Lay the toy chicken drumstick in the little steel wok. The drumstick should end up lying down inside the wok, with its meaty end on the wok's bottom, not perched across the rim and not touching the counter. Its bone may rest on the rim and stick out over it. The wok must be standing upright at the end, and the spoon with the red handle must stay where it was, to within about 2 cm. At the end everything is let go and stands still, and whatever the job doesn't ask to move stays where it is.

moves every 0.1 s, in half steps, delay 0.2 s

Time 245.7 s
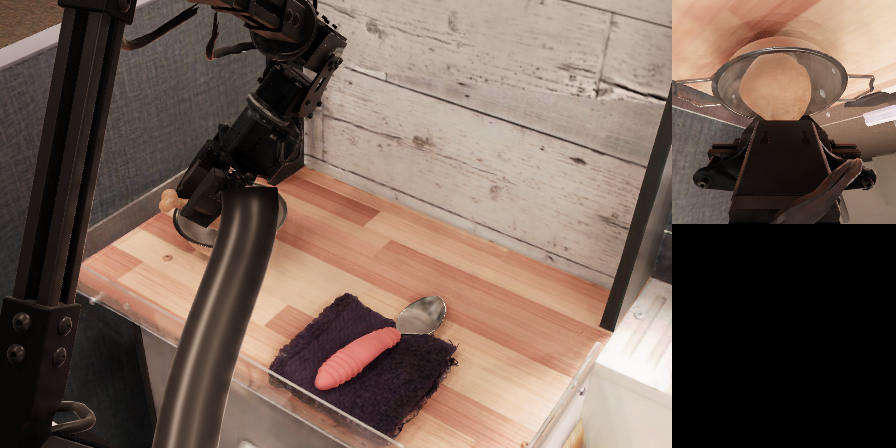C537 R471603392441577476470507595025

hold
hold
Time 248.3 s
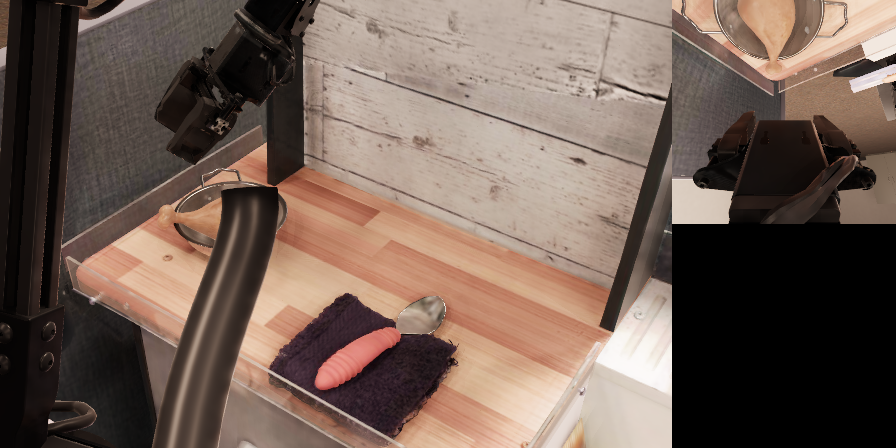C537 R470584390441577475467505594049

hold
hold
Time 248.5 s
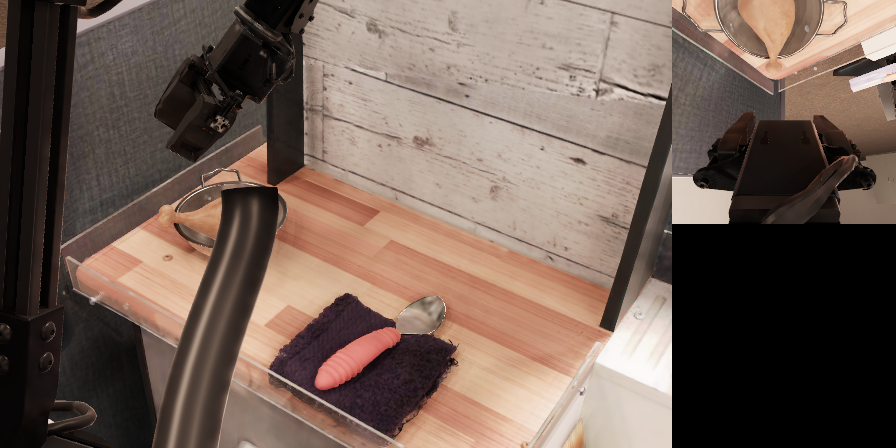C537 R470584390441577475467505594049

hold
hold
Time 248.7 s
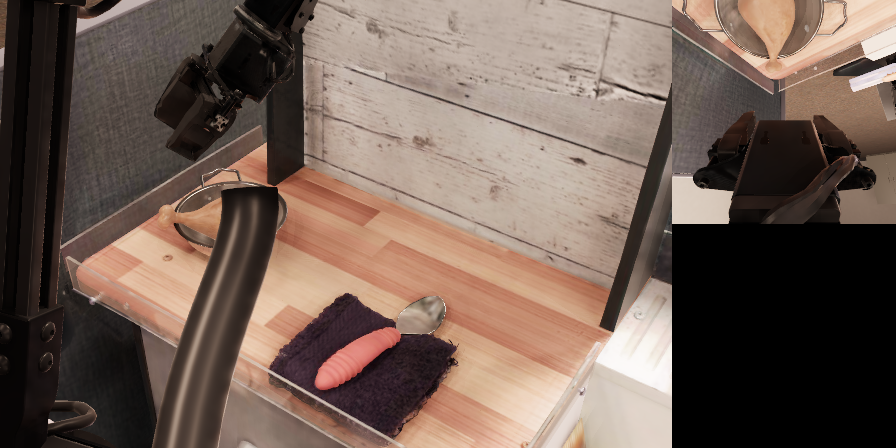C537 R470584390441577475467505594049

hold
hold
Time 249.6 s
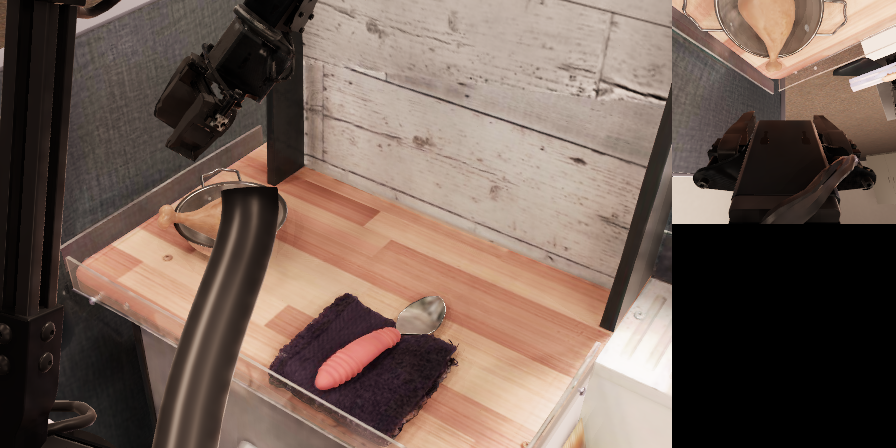C537 R470584390441577475467504594049

done
